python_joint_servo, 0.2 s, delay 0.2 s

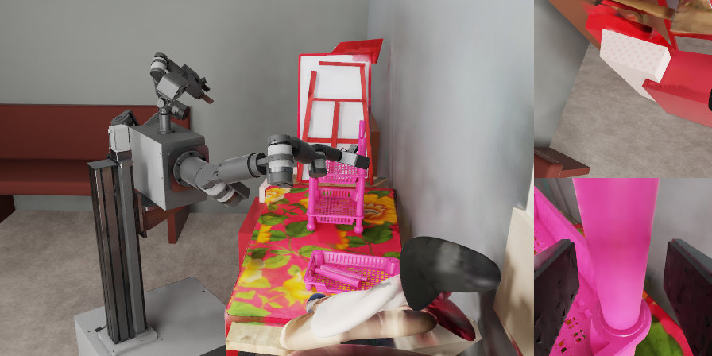R joints 48 29 111 101 -4 -12 -63, 639 -453 308, 91 17 -38, 18 -98 0, 40. L joints -24 68 -56 -101 -64 137 -24, 484 407 438, 78 3 -63, -30 -86 -42, 86. Torso joints 410. Base. Head -47 33. Camera -759 -1814 947, 54 77 -34, 81 -58 0
right.servo_j([0.832, 0.508, 1.938, 1.766, -0.078, -0.210, -1.092])
right.gripper.move(0.040)
left.servo_j([-0.423, 1.194, -0.972, -1.764, -1.120, 2.386, -0.422])
left.gripper.move(0.086)
torso.move(0.410)
base.move(0.000, 0.000, 0.000)
head.move(-0.819, 0.580)

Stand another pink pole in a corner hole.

right.servo_j([0.898, 0.497, 1.885, 1.799, -0.065, -0.209, -1.104])
right.gripper.move(0.039)
